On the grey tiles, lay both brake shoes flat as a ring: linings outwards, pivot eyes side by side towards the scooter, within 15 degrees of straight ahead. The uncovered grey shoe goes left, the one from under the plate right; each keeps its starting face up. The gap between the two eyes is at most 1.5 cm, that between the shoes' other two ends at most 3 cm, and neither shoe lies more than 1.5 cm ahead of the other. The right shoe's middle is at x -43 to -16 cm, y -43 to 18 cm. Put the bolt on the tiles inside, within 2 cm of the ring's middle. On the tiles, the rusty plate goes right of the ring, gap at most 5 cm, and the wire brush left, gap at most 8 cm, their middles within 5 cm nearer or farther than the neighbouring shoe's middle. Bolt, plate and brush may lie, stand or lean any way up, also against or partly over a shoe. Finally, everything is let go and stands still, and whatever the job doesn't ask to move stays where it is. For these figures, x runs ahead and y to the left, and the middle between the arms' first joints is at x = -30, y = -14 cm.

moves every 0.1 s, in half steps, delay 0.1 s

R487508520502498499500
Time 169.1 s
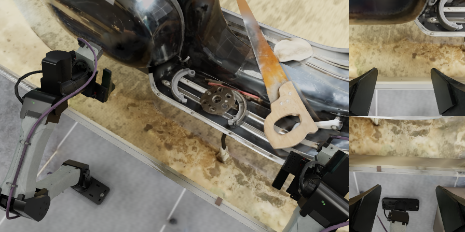C567 R581707282522588542587502450087 L446703367543554572586499449087

R474514541502496496500
R461520561504492495500
R461520568506494491500
R466516569508498490494
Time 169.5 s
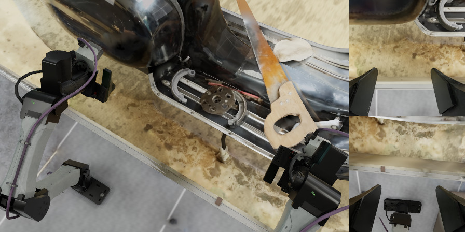C567 R576710289519588543590503456087 L446703367543554572586499449087

R467516571510500489494
R468516573510502489494
R470520574510502489500
R471524576508502490500
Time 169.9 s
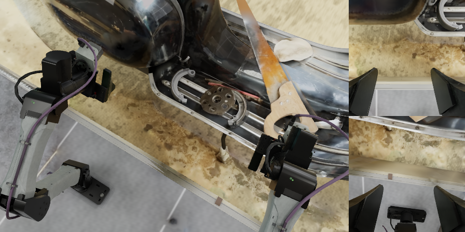C567 R567713299519586547592501461080 L446703367543554572586499449087

R473526579508502490500
R471528581506502491495
R469528582508500490495
R468526580508500490495
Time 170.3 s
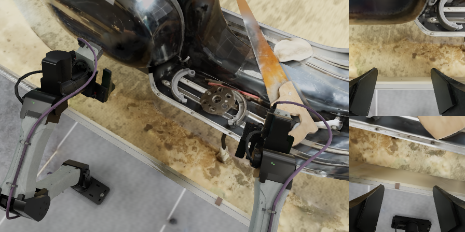C567 R560717310520585549594498465076 L446703367543554572586499449087

R468526580508500490500
R468526580508500490500
R468524583508500490500
R467518586511498491495
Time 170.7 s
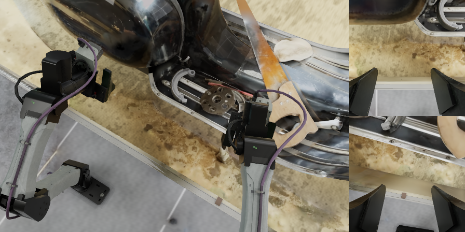C567 R553723321520584551595496469073 L446703367543554572586499449087

R467510588513498491495
R465502589517498489495
R465500589517498489500
R463504590515498490500
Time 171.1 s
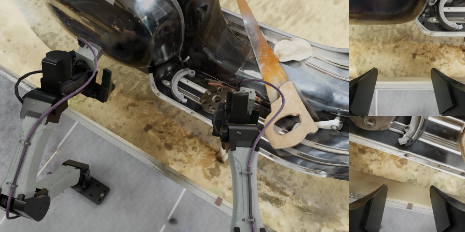C567 R546728332520583552596493474067 L446703367543554572586499449087

R463506590515498490500
R464508588515498490495
R463508586515498490495
R468508590515496490494
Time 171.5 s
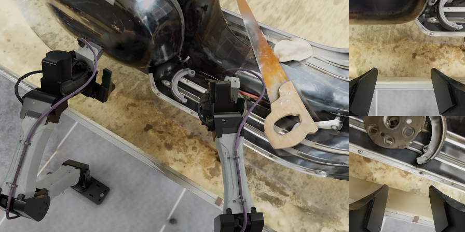C567 R539732344521580556597491478063 L446703367543554572586499449087

R474510593513496491500
R488504570512498492500
R499506560511498491500
R504504554511496491500
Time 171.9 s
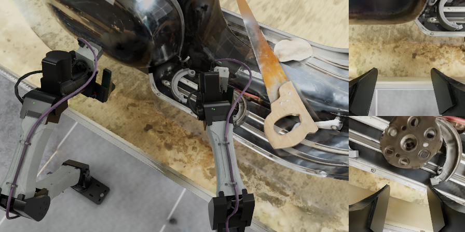C567 R534736355520578559597490480059 L446703367543554572586499449087

R506502561511496491500
R506504553509496492500
R510506546507496493500
R513502539507498493500
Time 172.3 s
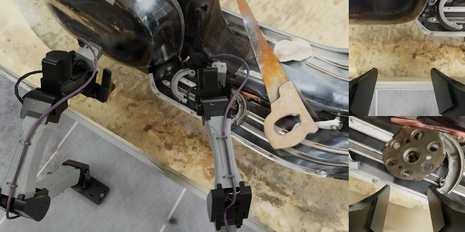C567 R534738361520577561598488482059 L446703367543554572586499449087

R512498537507498493500
R511498536508498495500
R514500533507498493500
R516502532507498493500
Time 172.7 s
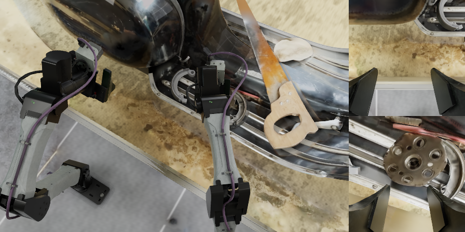C567 R534739364520576562598487484059 L446703367543554572586499449087

R517502534507498496500
R518500529507500496500
R518496524507502496500
R516494521507502496500
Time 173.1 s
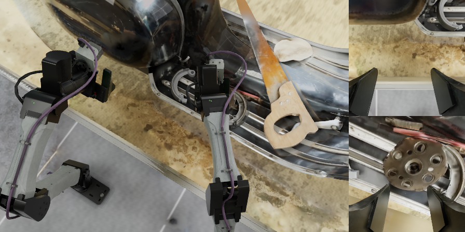C567 R535740366520575562598486485059 L446703367543554572586499449087

R513494520506502498500
R515494519506502498500
R515494519506502498500
R513498516
R508500509
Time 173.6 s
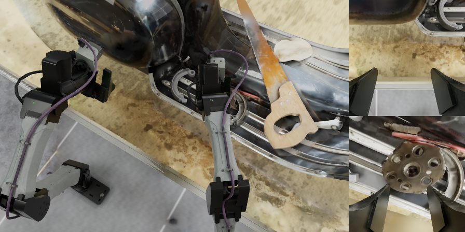C567 R536739367521574564598486485059 L446703367543554572586499449087

R503498505
hold
hold
hold
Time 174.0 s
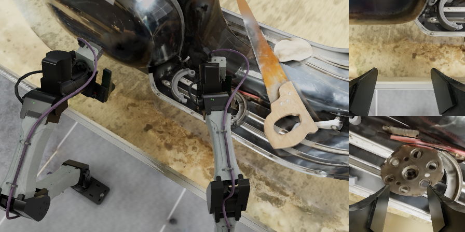C567 R536739368521574564598486484059 L446703367543554572586499449087

R506514506498500497500
R511530510496502498500
R514546515492502498500
R519556514489502498500
R516548511492502498500
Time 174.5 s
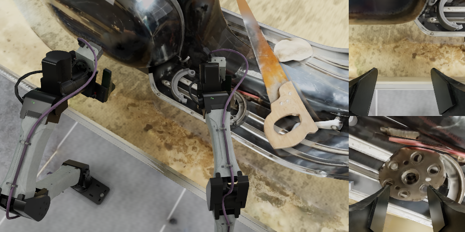C567 R537744370522574563598485484059 L446703367543554572586499449087

R514540503492502498500
R507526500494502499500
R506522501
R503516501
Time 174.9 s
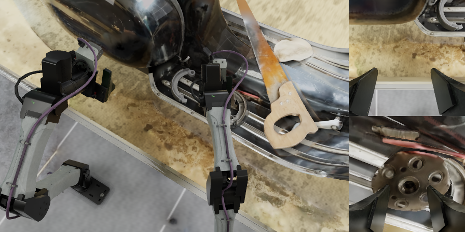C567 R539750371523577560597483484059 L446703367543554572586499449087

R504512500
R503512498
R504514495
R504514495
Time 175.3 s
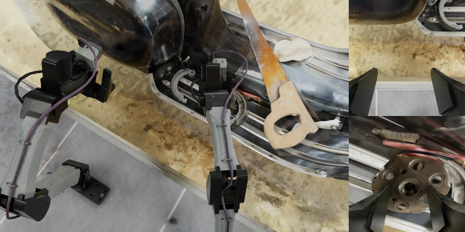C567 R539750372523576561597484484059 L446703367543554572586499449087

R504514495
R504514495494500499460
R501512494494500499460
R503512493494500499474
R501514494494500499483
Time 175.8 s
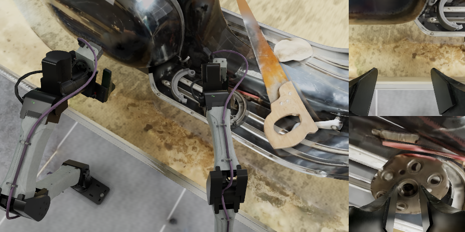C567 R539750372523576561597483484034 L446703367543554572586499449087

R501514494494500499483
R501512494494500499483
R501512494 L520510506503500501495
R501512494 L540522514504498502495
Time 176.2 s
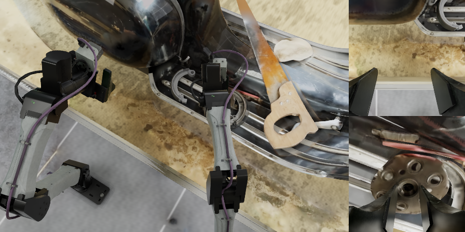C567 R539750372523576561597483484034 L446703367544554572586499448086

R501512494 L559532521507496503491
R501512494 L561530535512490504494
R499492491498500501490 L558526546516486502491
R497474488503500501490 L557522551518482502494
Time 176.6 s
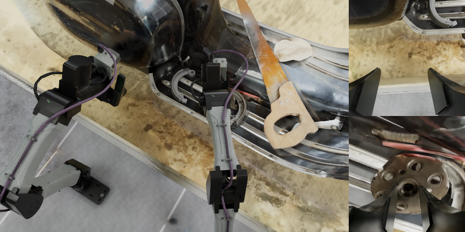C567 R539750372523576561597483484034 L457710366546557568583502444076

R494448483507498500490 L558518553519482500491
R491424479510498501490 L560516552519482500494
R487408461507498500490 L560516552521482499490
R483390444504500500490 L561516551521482499493
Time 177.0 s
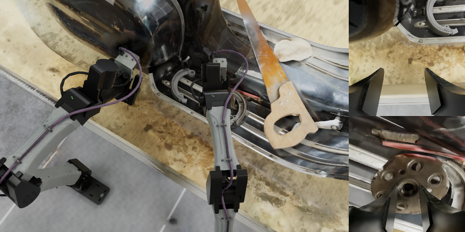C567 R539750372523576561597483484034 L468717371542556571583507445065

R480386420501500502490 L563518550521484499491
R478380407500502504490 L565516549519484497494
R478380429509502506490 L542504539517486496491
R477384427517502508490 L541506538517486496494
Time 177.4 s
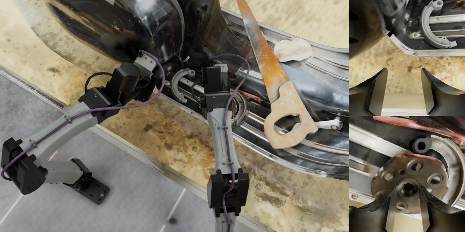C567 R540748363525582552597480485034 L479723375539554575584512447054

R474400419518502510490 L548508538517486496500
R473408410520502513490 L563520538516486499493
R470398424530502517490 L568526539514488500493
R468400432535502518490 L566516548518486498490
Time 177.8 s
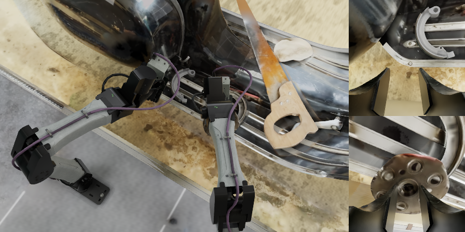C567 R541747347525586545597480485034 L487729378536553577584517449045

R463406438536502519490 L566502558520486494494
R458420439535502520490 L565492568523486492491
R454432439533502522490 L564488573525488491494
R449444440533500522490 L557488573523490492491
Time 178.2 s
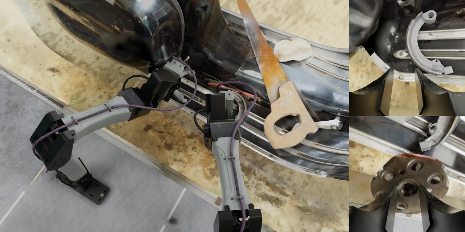C567 R540745332524586545597483482034 L496738384532552579585521452033

R446452442533500522490 L550486570522490493495
R444458446534500523490 L535476554518492495500
R443464449532502524490 L521468539517494494500
R444468450532502524490 L510464527515494493500
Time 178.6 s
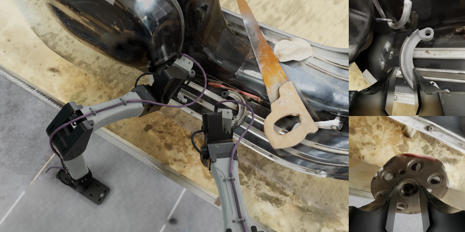C567 R537749319521587544597486480034 L503741390531548582586523454027

R444472453532502524490 L508466523513494494500
R442474451531502525490 L506470520511494495500
R444476453531502525490 L505470518509494496500
R444480453531502525490 L504476517509496496500
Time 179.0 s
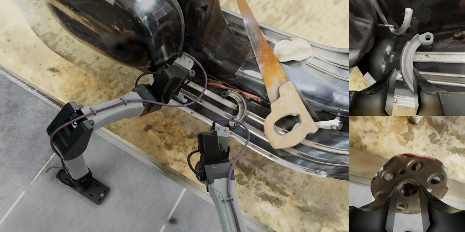C567 R533753307518588544597491479034 L503739392531546583587523455027

R444484450528502525490 L503486512506496498500
R444486450528504525490 L500500504
R445488452526504526490
R447492451526504526490
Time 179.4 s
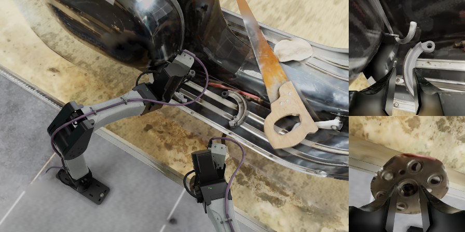C567 R528758295515588545597495478034 L504737393530542586588523458027

R449494450526506526490
R449498450526506526490
R449500450523506525490
R452502452521500522490
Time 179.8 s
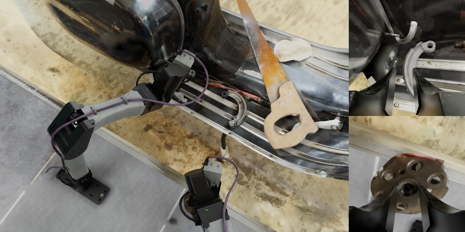C567 R523764283510588546597501477034 L504737394530542586588523458027

R456504454519494519490
R467496474520496516490
R471500481516496514490
R474504486515496512490
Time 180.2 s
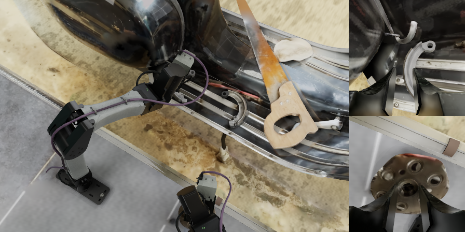C567 R519768274506588546598503482034 L504737394530542586588523458027

R473508484512496511490
R473502491513496513490
R473496503516498514490
R474496507515500512490
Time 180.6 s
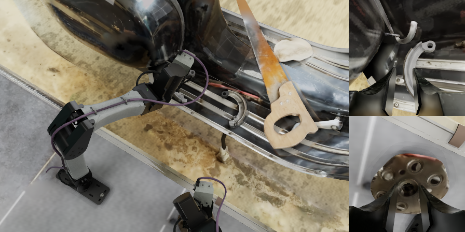C567 R518773268506590543599500485034 L504737394530542586588523458027

R474496507515500512490
R475498509513500513490
R478500507512502511490
R478500507512502511490
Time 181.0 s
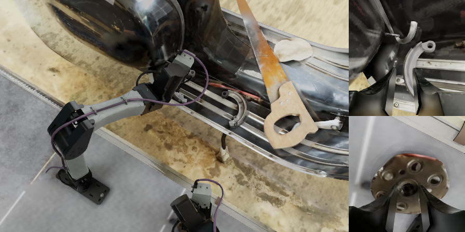C567 R518775267506590543599499486034 L504737394530542586588523458027

R477496508512500511490
R478492510513500513490
R477488512513502513490
R479486511513502513490
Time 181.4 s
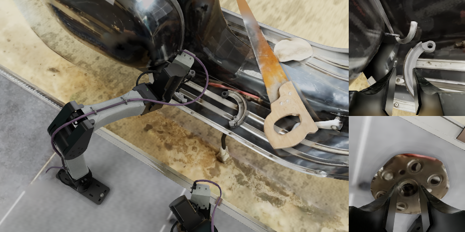C567 R517777267507591542599498486034 L504737394530542586588523458027

R479486511513502513490
R480484513514500515490
R480484513513500513490
R482486512513500513490
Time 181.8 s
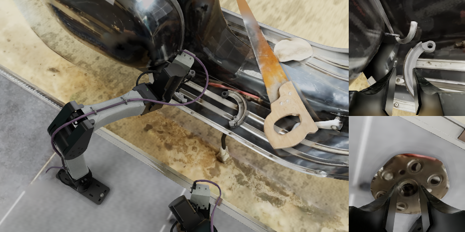C567 R517777267507590542599499486034 L504737394530542586588523458027

R485488510511500510490
R492492505507500507490
R497496502
hold
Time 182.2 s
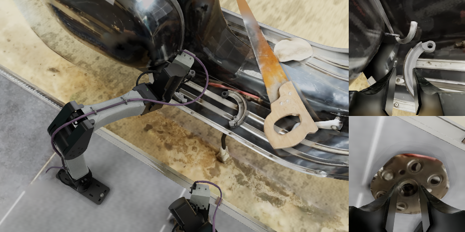C567 R515775268503588547599504486034 L504737394530542586588523458027

hold
hold
R500510504490500492490 L505508504
R504518509481500486490 L508516509497498499500
R502520511477500484490 L505520508496498500500
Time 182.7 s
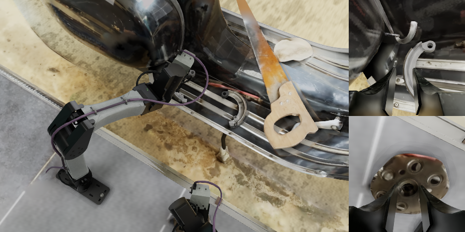C567 R515776268504589546599503486034 L504737394529543586588524458027

R497512514482500488490 L503516508
R500512507490500492490 L499518510496498500500
R504512502492500495490 L494528513495496503500
R504510502495500496514 L493538514493496504500
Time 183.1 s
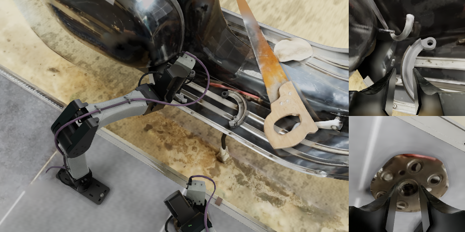C567 R515777269509592539599496486034 L504742394528545585587525458027

R502510503495500496513 L489540516493494504500
R502508503495500496511 L490528514495496503500
R500510500 L490522514497496502500
R497484502503502505500 L492512510
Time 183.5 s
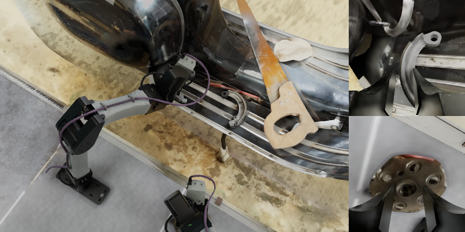C567 R515777269510592539599495487045 L503748395525549584587527458027

R498460504512502511500 L494508509
R503436508514498510500 L495504508
R509420511510496505500 L495504508
R523422516501494494500 L495504508
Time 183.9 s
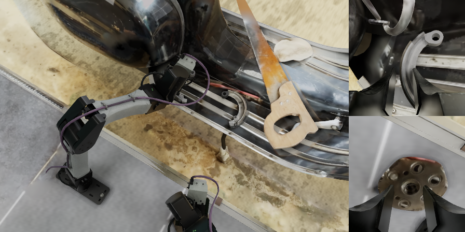C567 R514771272504588548599503486046 L503748395525549583587527458027

R531430523495490489500 L495504508
R542448535493488485500 L497504507499498498474
R544464543492486484500 L499504506499498498474
R541476549492482484500 L501502502499500498488
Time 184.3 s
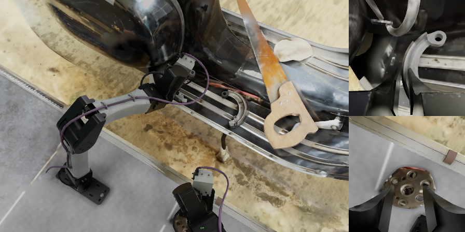C567 R518760279506585552599502486046 L502749396524549584587527459011

R537478557494480487500 L501500502499500498491
R532472568498480489500 L501500502499500498491
R528468580503480493500 L503500501499500498491
R524466585506480494500 L507482496502502496491
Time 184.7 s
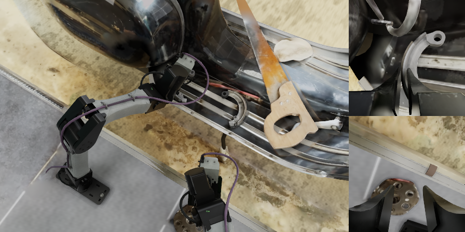C567 R525757288510586550599495489046 L502749396524549584587527459010

R525468586506480494500 L511462491505502492491
R524468589506480494500 L509440477506504491491
R525468591506480494500 L509418466506504491491
R527468590508482495500 L497408444502502496491
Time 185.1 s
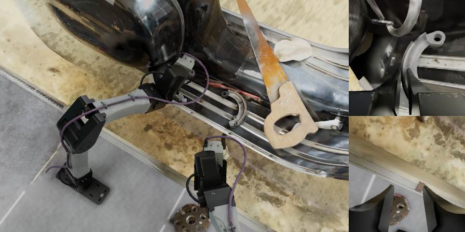C567 R530754300511584552599491494046 L502749396524550583587527459010

R527468590508482495500 L487398425500500500491
R529468589508482495500 L478410407499502498492
R528468591508482495500 L467426405500500493493
R528470591507482496500 L453444409502498489494
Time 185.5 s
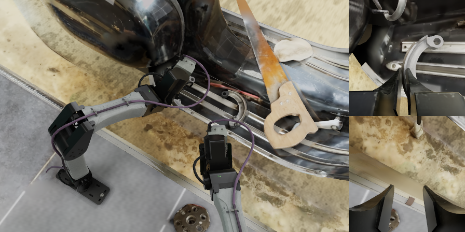C567 R535749312511582556599488499046 L502741386527553581586525455008

R531472592507482496500 L445466407501498490494
R531472592506484494500 L446480406500498493494
R531474589507484493500 L450482408501500490494
R531474589507484493505 L451484410501500487494
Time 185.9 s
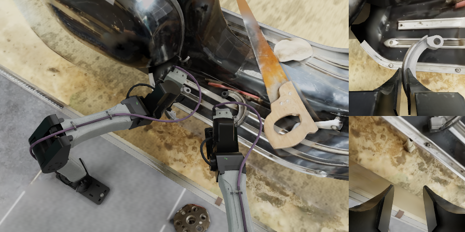C567 R541745325511580559599485503046 L496739372531554578586519453008

R533476588506484494505 L451486413501500487494
R534476590507484496500 L453492416501498487494
R533478588506484494500 L454500418501498487494
R534482583504484495500 L452510419501498487494
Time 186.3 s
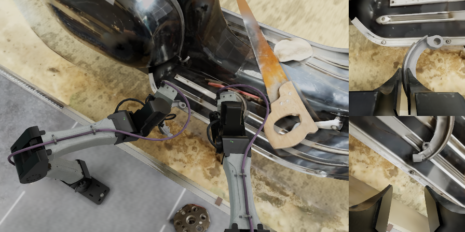C567 R546741338511577563598481506050 L491740358537554576585513449008

R533484581501484494500 L450514423502498489494
R537494579501484494500 L451514424502496489494
R536504574498484494500 L453514428501496487494
R538520570496484493500 L452516429501496487494
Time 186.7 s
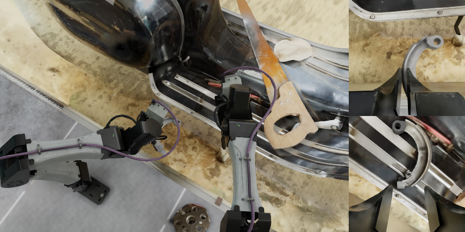C567 R552735352511572569597476509050 L487744344542555572584508446008

R538528570496484493500 L448520431501494487494
R537536562495484496500 L447522432501494487494
R536542555495484496500 L448524434501494487494
R524534537494488499500 L445524438501492487494
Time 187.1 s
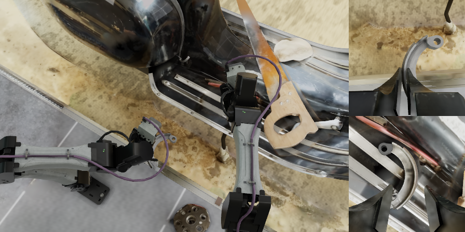C567 R557737363511570570595472513050 L482749331548555569582501442008

R513526520496490500500 L445524440502492489494
R504516509496492500500 L444526443504490488494
R503512508497492502500 L441528445504490488494
R503512508497494502500 L440530451506494491494
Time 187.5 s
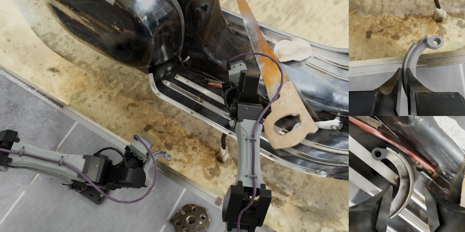C567 R559739366510571570595472515050 L478754316553555564579495439008

R503512508497494502500 L441528460508498495494
R503514505496496500500 L451520487511496498494
R503518498496496500500 L457522499516496502494
R502516496 L461524506518498502494
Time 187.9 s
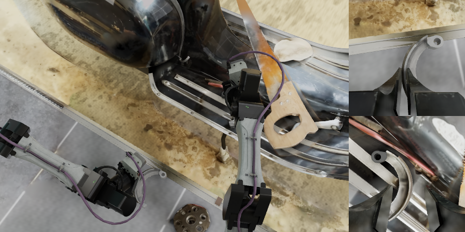C567 R560739367509570570594472517050 L473759305557557559576491435008

R500508496 L463526502519502504494
R500508496 L467522505519502504494
R498508497 L474514515520500501494
R498506497 L477510520522498500494
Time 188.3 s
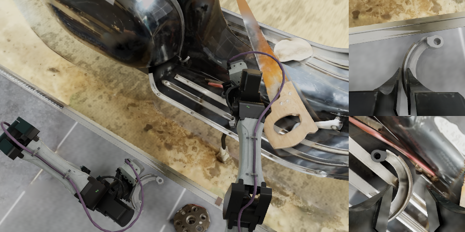C567 R560740367508571570594472518050 L471764301557558559575494434008

R500506496 L478508521522500500494
R500508496 L479506523523500502494
R500506496 L479506526523502502494
R499506498 L480504525523502502494
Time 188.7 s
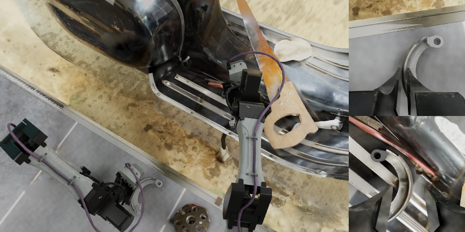C567 R560740367508571570594472518050 L470767299555558560575496434008

L480502525522502500494
L483496525521502499494
L485490529521502499494
L486488530521502499494
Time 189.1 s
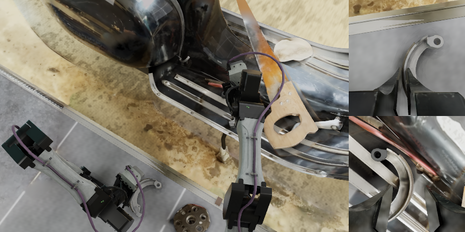C567 R560741367508571570594472518050 L469769298554559560575498434008

L486488530521502499494
L486486530521504499494
L487486528519504500494
L491486523515502497494
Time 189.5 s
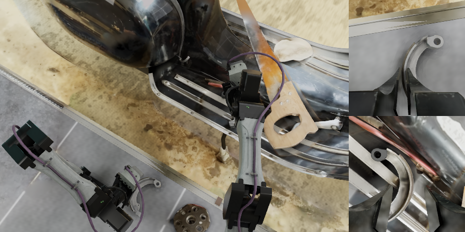C567 R560741367508571570594472518050 L468769300554557562575500434008

L495488515511502498494
L498494508506500498494
L499498503
hold
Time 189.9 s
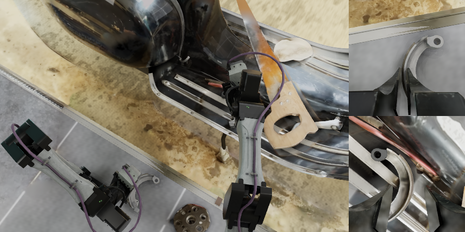C567 R560741367508571570594472518050 L467768302555552565575503434008

hold
hold
R500502496504504502500
R501504490508508502500
R501500494508508502500
